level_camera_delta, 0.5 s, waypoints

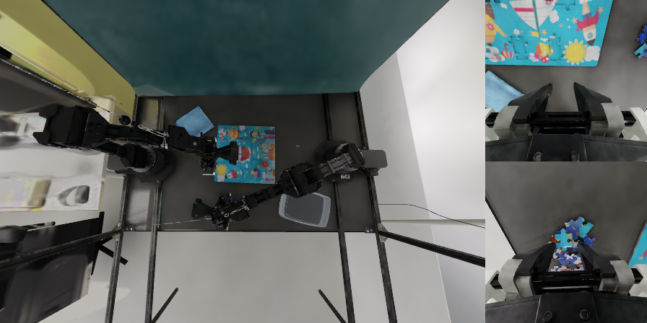R -96 790 -73, -1 100 -1, 8 1 100, 37. L -148 701 147, -1 100 -1, -1 -1 -100, 35. Camera 807, -2 98 20, 100 2 0

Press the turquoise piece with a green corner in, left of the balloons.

R494486497498501504501 L500500500500500500499
